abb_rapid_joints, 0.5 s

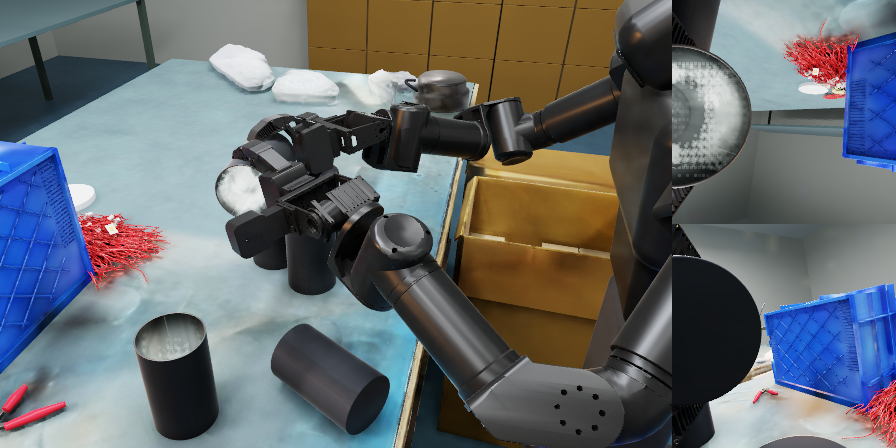R joints -55 -17 48 -86 -147 -1 -23, 657 94 244, 67 74 -10, -19 3 -98, 93. L joints -41 41 -30 -106 149 -5 35, 649 134 247, 82 -54 -20, 22 -3 98, 87. Camera 294 863 663, 23 -82 -53, -96 -27 -1
T_ROB_R: MoveAbsJ [-54.8,-17.2,48.0,-85.6,-146.7,-1.2,-23.3], vmax, fine, tool0;
T_ROB_R: g_MoveTo 92.6;
T_ROB_L: MoveAbsJ [-40.9,41.2,-29.9,-105.8,148.8,-4.9,35.5], vmax, fine, tool0;
T_ROB_L: g_MoveTo 86.9;

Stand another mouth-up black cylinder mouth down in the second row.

T_ROB_R: MoveAbsJ [-55.8,-18.0,49.5,-85.0,-148.1,-1.6,-21.7], vmax, fine, tool0;
T_ROB_R: g_MoveTo 75.2;
T_ROB_L: MoveAbsJ [-40.9,41.2,-29.9,-105.8,148.8,-5.0,35.6], vmax, fine, tool0;
T_ROB_L: g_MoveTo 94.4;
